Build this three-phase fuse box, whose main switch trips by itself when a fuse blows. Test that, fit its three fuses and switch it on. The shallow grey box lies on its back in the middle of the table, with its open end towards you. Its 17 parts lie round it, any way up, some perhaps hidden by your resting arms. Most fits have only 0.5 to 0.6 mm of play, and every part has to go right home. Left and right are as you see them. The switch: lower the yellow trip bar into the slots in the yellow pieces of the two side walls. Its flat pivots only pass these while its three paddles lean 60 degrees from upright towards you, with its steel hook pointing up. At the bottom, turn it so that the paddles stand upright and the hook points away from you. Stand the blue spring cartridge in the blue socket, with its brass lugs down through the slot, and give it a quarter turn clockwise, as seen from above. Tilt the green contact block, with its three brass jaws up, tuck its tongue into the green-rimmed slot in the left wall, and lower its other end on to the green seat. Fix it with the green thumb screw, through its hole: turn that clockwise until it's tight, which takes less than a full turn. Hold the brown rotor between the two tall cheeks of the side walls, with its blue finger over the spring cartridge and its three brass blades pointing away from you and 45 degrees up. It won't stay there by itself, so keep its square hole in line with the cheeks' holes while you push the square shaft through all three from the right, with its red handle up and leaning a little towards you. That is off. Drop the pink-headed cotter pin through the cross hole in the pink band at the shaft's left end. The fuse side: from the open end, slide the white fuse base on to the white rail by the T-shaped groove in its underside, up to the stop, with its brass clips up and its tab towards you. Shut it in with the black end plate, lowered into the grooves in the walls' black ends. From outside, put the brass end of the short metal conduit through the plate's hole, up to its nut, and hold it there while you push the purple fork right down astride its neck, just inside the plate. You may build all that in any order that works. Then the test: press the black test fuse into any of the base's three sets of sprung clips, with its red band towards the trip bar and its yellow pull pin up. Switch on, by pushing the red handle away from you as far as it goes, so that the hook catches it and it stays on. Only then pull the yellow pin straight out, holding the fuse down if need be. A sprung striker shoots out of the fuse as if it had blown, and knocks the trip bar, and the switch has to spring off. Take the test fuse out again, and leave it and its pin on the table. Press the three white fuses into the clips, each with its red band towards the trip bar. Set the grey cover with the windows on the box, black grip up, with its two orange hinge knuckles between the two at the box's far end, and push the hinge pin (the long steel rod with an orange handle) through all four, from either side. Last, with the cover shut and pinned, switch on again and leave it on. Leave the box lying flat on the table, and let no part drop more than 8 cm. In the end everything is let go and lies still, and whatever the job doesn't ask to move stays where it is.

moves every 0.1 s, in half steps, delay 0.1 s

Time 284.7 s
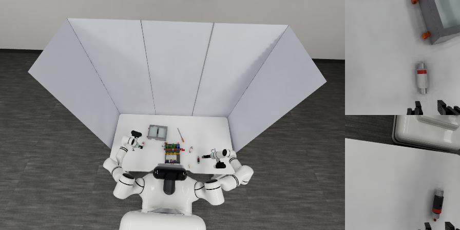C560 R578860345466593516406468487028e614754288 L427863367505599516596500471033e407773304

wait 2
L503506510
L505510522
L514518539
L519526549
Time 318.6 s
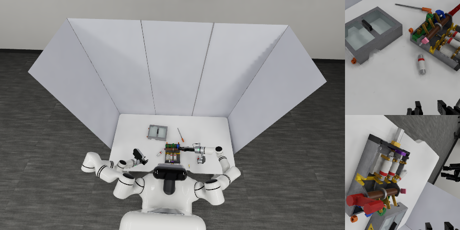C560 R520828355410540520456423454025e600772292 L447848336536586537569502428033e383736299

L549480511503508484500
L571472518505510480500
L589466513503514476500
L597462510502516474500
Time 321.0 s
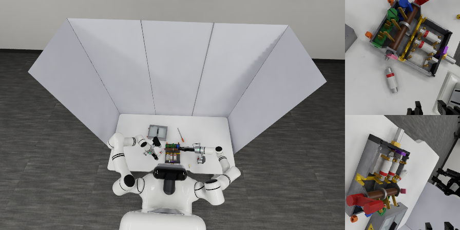C560 R520828355410540520456423454025e600772292 L469848341522597493551482416033e416730332

L437500546506476530500
L446496537505478524500
L469500524503484516500
L491504517503492510500e500528500
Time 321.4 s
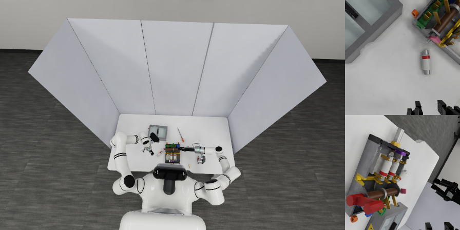C560 R520828355410540520456423454025e600772292 L457848350503600499568497426033e420729334

L523524511e510554501
L547542511
L569550510
L577548515
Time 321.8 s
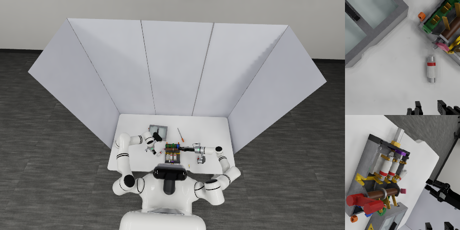C560 R520828355410540520456423454025e600772292 L462854353499600499570500428033e425738334

L565546510e548574491
L548544505e533574482
L516556497
L506562496
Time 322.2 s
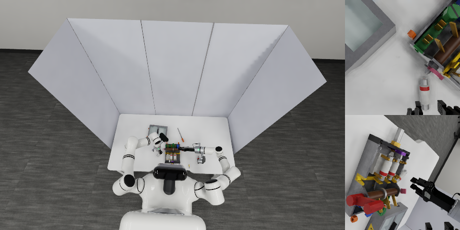C560 R520828355410540520456423454025e600772292 L473864356500600500569500428033e436752333

L502552498
L500540496e511542479
L502528498e505534482
L498520496
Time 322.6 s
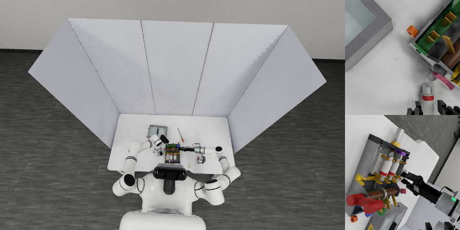C560 R520828355410540520456423454025e600772292 L474873356500600500569500428033e440760329

L500510500500500500476
L502502500500500500476
L502500500500500500486
L502500500500500498490
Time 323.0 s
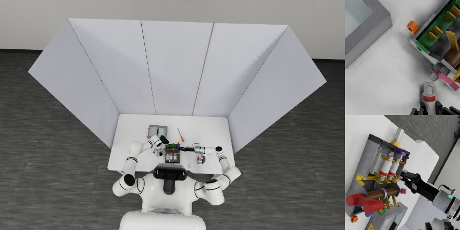C560 R520828355410540520456423454025e600772292 L474875355499600499569500428019e441762328

L502500502500500498490
L502500502500500500490
hold
hold
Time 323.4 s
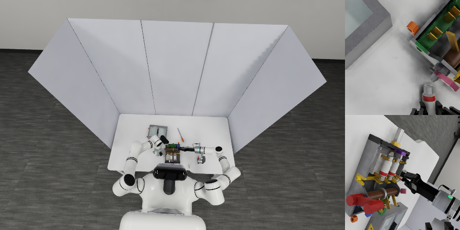C560 R520828355410540520456423454025e600772292 L474875355499600499569500428019e441762328

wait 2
L500484500
L500468500
L494462502502494500490
L488462501502486500490
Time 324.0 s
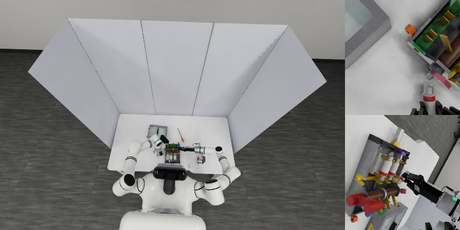C560 R520828355410540520456423454025e600772292 L474871355500600499570499429019e438760329

L478478497500472502490
L472492494500460502490
L475478477500458500490e455498493
L480460467500460500490e448490495
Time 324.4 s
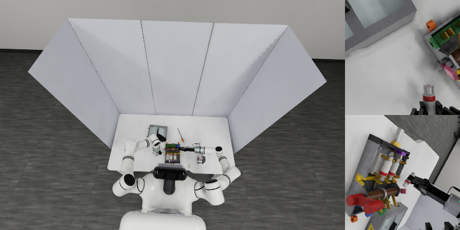C560 R520828355410540520456423454025e600772292 L471867353500600500586500449019e432756330

L487436457500466502490
L495418446500470502490
L505420450500476500490
L507428455500480500490
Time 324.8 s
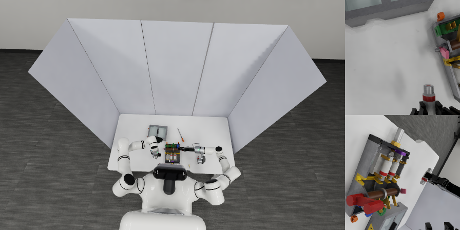C560 R520828355410540520456423454025e600772292 L470853343500600499597500474019e423751331

L522452469502482500490
L533474480500484502490
L548506499500486502490
L561528512500488500490e560536502
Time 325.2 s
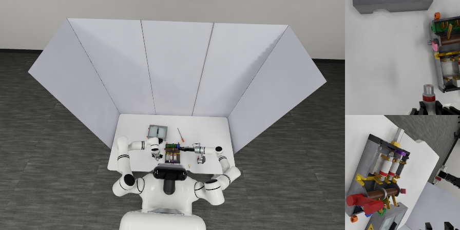C560 R520828355410540520456423454025e600772292 L475845338500600499599500489019e425748332

L568552526500490500490e572548496
L572566532500490500490
L562560528500492500490
L551550521500494500490
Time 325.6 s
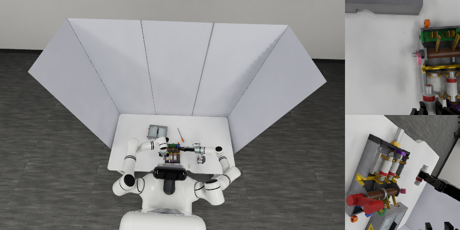C560 R520828355410540520456423454025e600772292 L488856344500600499600500498019e439756331

L531538512
L518528503
L506514502
hold
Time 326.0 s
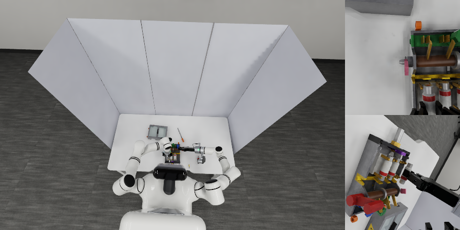C560 R520828355410540520456423454025e600772292 L494863346500600499600500500019e448760329

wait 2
L498504498
L500508496
L498514496
L498516498
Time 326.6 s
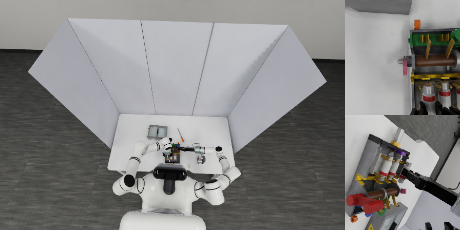C560 R520828355410540520456423454025e600772292 L495864346500600499600500500019e449761328

L496516500
L498514500
L498514500
L498514498
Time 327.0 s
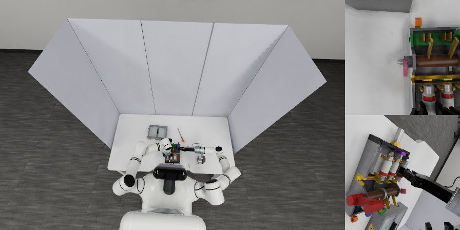C560 R520828355410540520456423454025e600772292 L495867346500600499600500500019e450762328

L498512498
L498510498
L498506498
Le498492504
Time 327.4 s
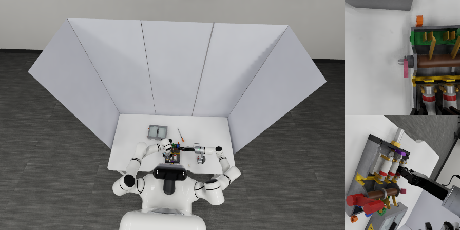C560 R520828355410540520456423454025e600772292 L494869346500600499600500500019e451763327

Le498492506
hold
hold
hold
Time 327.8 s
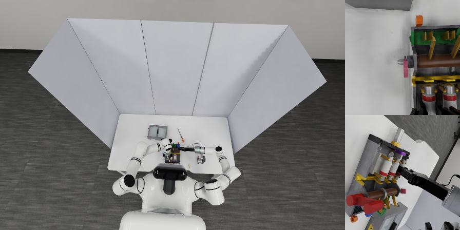C560 R520828355410540520456423454025e600772292 L494869346500600499600500500019e451762327

L498502500500500498514
L498502500500500498506
hold
hold
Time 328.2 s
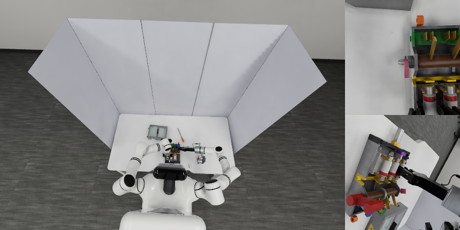C560 R520828355410540520456423454025e600772292 L494869346501600499600499500027e450762327

hold
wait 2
L500484500
L500468500
L500442502
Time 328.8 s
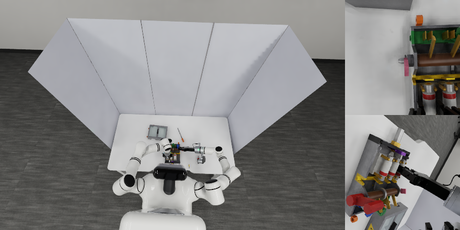C560 R520828355410540520456423454025e600772292 L494867345501600499600499499026e449761328

L502424504
L497430512502502500507
L491442519504502500507
L480470535512500501505
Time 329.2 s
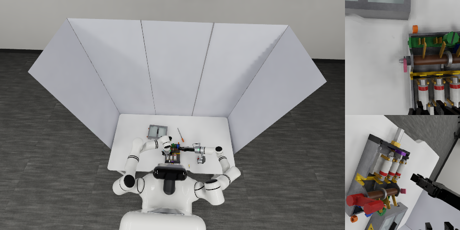C560 R520828355410540520456423454025e600772292 L494854346501600500600499499029e445754332

L471494554518502499500
L454510575524504501491
L443514592528504500490
L442510596532504500493
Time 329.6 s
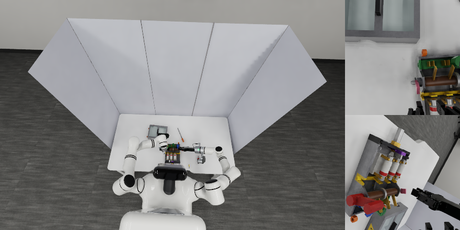C560 R520828355410540520456423454025e600772292 L487853359501599514600500496027e438752333

L440506598532504500500
L442502596532506500500e451516485
L440498596532504500500e453520483
L451498579526502500500
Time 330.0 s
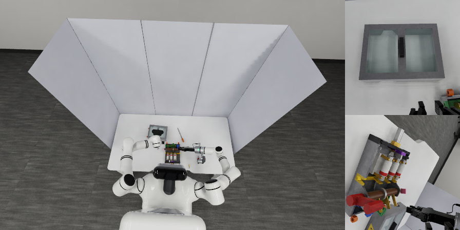C560 R520828355410540520456423454025e600772292 L475854379502593537600501492023e429754331

L460498567520502501500
L473498546514502501500
L478498531510502501500
L489500515
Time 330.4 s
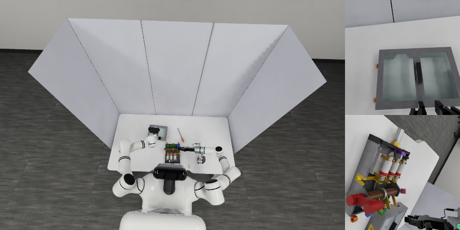C560 R520828355410540520456423454025e600772292 L468853391502587549600503491023e424755329

L492500506
hold
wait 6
L501500514
L504500526
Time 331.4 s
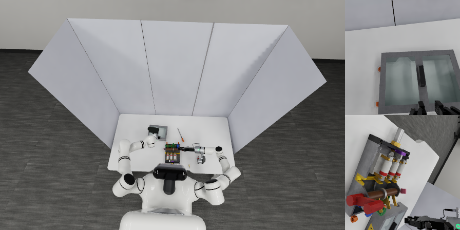C560 R520828355410540520456423454025e600772292 L466853393502587550599503490023e424755329

L509504544
L513506555
L511518547
L512530531
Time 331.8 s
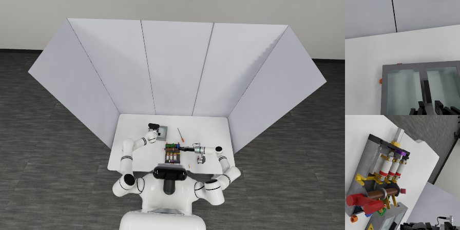C560 R520828355410540520456423454025e600772292 L466855402502586550599504490023e430756330

L509532515
L509524511
L506518508
L506512506
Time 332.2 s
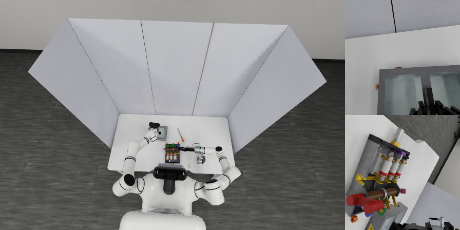C560 R520828355410540520456423454025e600772292 L467860407502587550599504490023e438760329

L506506502500498498477
L506502500500498498477
L504500500500500498489
L504500500500500500491
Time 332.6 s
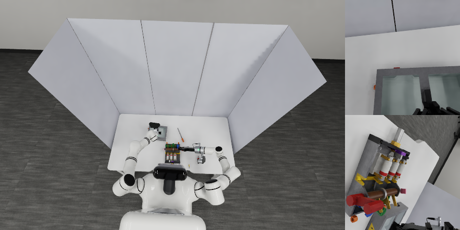C560 R520828355410540520456423454025e600772292 L467862407502586550600503491010e440761329

L504500500500500500491
L504500500500500500491
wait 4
L500484500
L500468500
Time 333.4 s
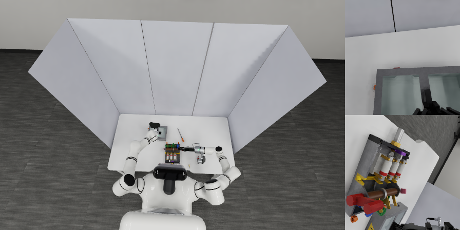C560 R520828355410540520456423454025e600772292 L468861407502587550600503491010e439760329

L496444502
L494428502
L499430490498510502491
L505438476496516502491
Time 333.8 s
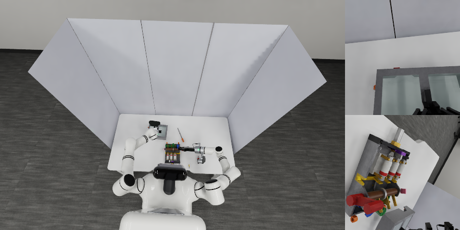C560 R520828355410540520456423454025e600772292 L468850406503587549599503490010e432753332

L515446447492528502491
L522448429492538504491
L525456418490544505491
L527464416490550505491
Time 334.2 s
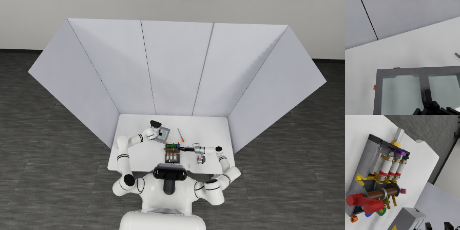C560 R520828355410540520456423454025e600772292 L473839394512590543594504466010e422744332

L533472418490550501491e461480488
L537476422492552498491e469488488
L544480425494554496491
L550482427494556496491
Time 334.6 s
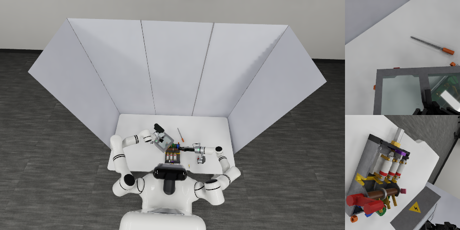C560 R520828355410540520456423454025e600772292 L481833376525592530572502431010e415739331

L556486433496558492491
L560490436499560490491
L563502448499556486491
L567512454499556486491e518548499
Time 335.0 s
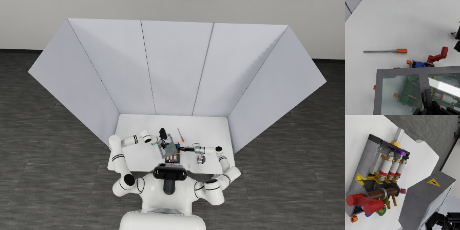C560 R520828355410540520456423454025e600772292 L492831362539591513533500406010e414739330

L558524468501542486491
L548534473499532488491
L527548484500518494491
L517554491500508496491
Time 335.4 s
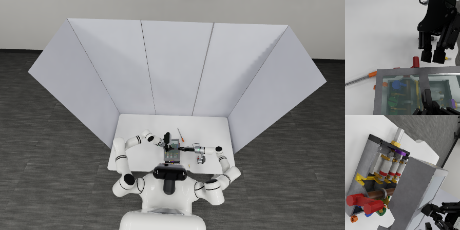C560 R520828355410540520456423454025e600772292 L503837356549587501502500400010e419749330

L504546494
L500534496
L500516502
L500506500
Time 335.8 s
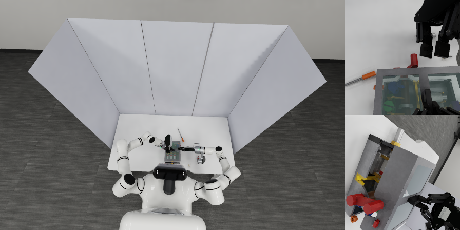C560 R520828355410540520456423454025e600772292 L504845356550587500499500400010e421754329

hold
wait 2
L500506500498498498491
L502512500
L502518498
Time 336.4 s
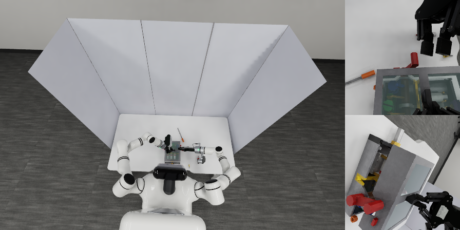C560 R520828355410540520456423454025e600772292 L504847356550587499500499400010e422756328

L504520500
L500522498
L500518498
L500516498
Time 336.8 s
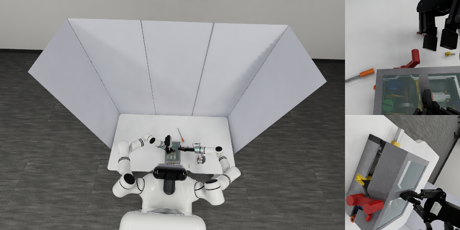C560 R520828355410540520456423454025e600772292 L505850356551586499500499400010e423758327

L500514500
L500510498
L500508498
L500508500
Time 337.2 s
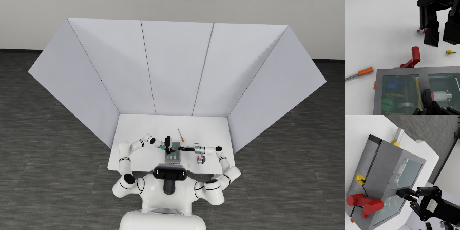C560 R520828355410540520456423454025e600772292 L505853356551586499500499400010e424760327

L500508500
L500504498
hold
hold
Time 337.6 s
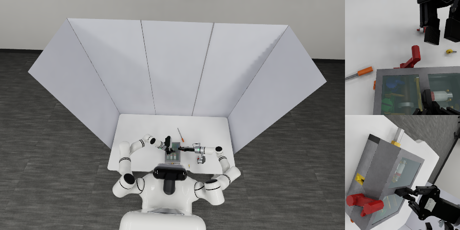C560 R520828355410540520456423454025e600772292 L505854356551586499500499400010e424760327

hold
L498502500500500500514
L498502500500500500508
L498500498500500500506
L500500498
hold
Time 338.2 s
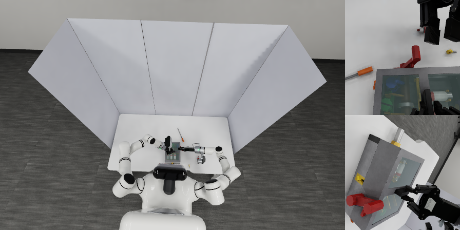C560 R520828355410540520456423454025e600772291 L505854355551586499500499400018e424760326

hold
R510494491502500498500 L490486501
R519486481 L482472501
R542474463506500494505 L472456502
R557464450510500491505 L468442502
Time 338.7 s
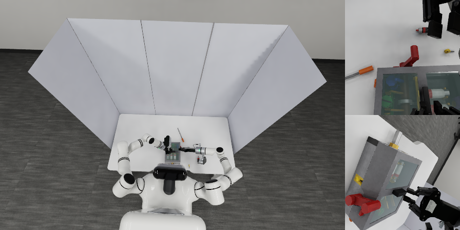C560 R522825352411540520455424453026e603770287 L502850355550586499500499400018e421758326

R573458440513500489493 L472458498506496494500
R580454431513502487491 L479480491511494489500
R576458433513502485494 L471494478517490481500
R570464438511502483500 L466492474525488474500
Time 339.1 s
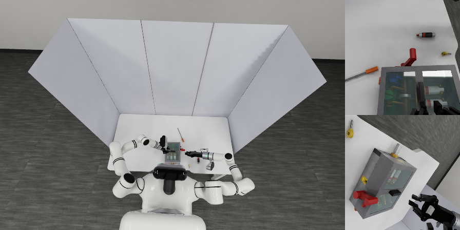C560 R535815340413544524451432445021e613761271 L497843354556583506503505400018e409755322

R553476453511504483500 L456488469523486475500
R542490463511506481500 L458478472523486475500
R519512483511510479500 L467482482517488483500
R504528500511512475500 L477488487509492489500
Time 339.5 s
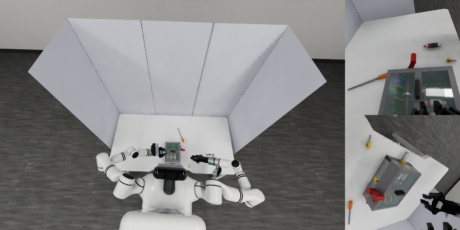C560 R544811332420552531441444441021e618751257 L490840349568569524514521403018e393758304

R481544519508514473500 L492492494506498494500
R468556534508516473500 L496498496e497508484
R465546544513510477500e507504558 Le499508490
R467536548513506479500e495532556
